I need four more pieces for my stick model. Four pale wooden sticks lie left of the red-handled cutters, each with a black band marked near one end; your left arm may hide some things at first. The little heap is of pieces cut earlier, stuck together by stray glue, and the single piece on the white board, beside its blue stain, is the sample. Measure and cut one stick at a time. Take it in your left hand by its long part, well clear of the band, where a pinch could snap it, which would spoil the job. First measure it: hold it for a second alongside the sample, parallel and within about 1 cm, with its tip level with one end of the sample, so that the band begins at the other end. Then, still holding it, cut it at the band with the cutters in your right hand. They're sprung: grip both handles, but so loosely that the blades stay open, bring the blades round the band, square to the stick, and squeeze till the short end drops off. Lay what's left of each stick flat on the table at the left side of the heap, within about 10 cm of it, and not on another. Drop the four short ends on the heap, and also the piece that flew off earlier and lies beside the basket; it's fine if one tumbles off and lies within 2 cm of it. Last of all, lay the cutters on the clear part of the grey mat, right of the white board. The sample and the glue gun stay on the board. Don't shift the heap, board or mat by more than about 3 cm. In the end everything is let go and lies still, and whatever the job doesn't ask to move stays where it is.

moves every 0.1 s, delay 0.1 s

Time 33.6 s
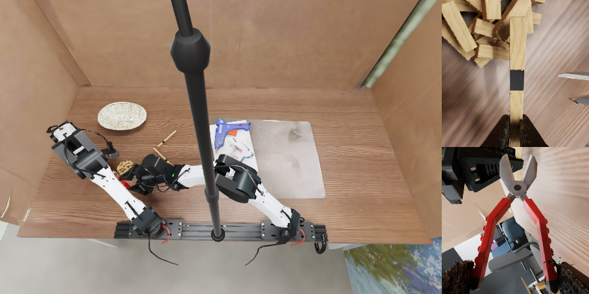C560 R405719335408538496537586466059 L378739349534588467563453438007

R499503502
hold
hold
hold
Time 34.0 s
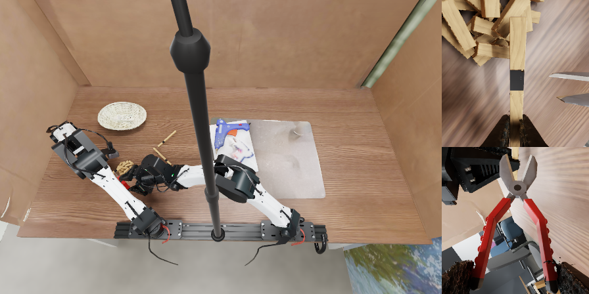C560 R405719335408538495537587467059 L378739349534588467563453438007

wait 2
R499502502
R498503503
R495506508500502500500
R494507511
